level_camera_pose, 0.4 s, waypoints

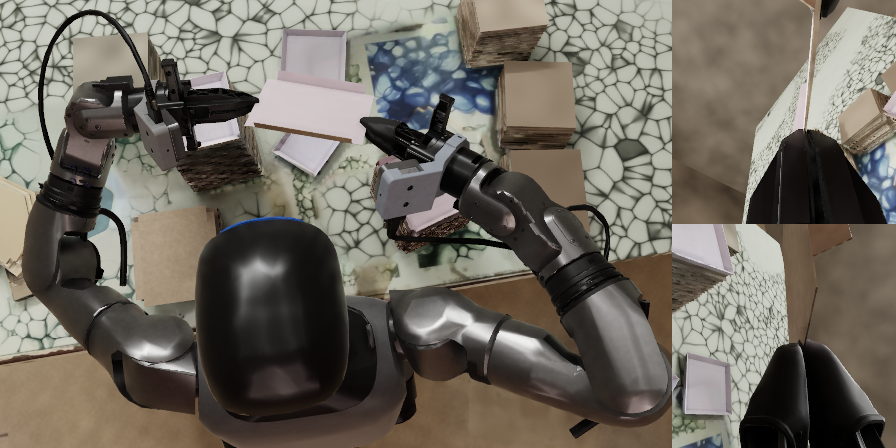R 36 630 271, -79 25 56, 11 -84 54, 0. L -93 637 300, 100 0 8, 4 82 -57, 0. Camera 948, 0 97 25, 100 0 0
R509657318421525556511416554000 L477659325600500508504582443000

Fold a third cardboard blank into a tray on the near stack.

R511661317420529552503415553000 L478662323600509504495585447000
